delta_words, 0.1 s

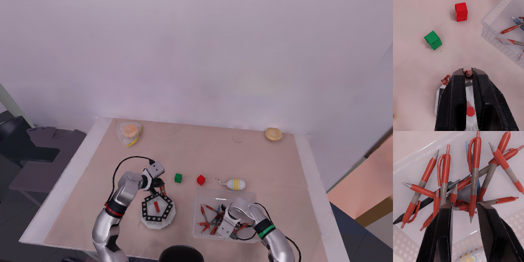R 134 897 326, -17 98 8, -84 -18 51, 24. L -135 780 438, 54 74 39, 60 -1 -80, 8. Camera 991, 1 73 69, 100 -1 0

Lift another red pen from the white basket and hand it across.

R left 19 down 7 away 7 tipaway 1 ccw 9 tipright 3 close 1 L down 3 near 1 tipaway 0 close 8
